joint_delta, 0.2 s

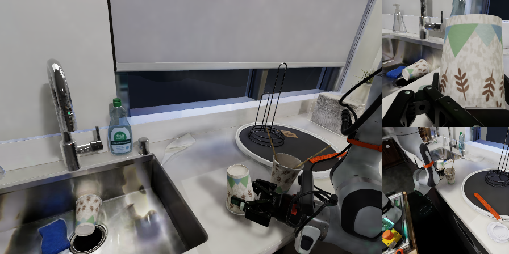R joints 11 31 2 -152 153 89 -5, 485 245 54, 76 64 -2, 64 -76 2, 75. Camera 134 551 446, 84 -36 -41, -37 -93 6

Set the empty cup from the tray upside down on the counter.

R495515501508494485504460
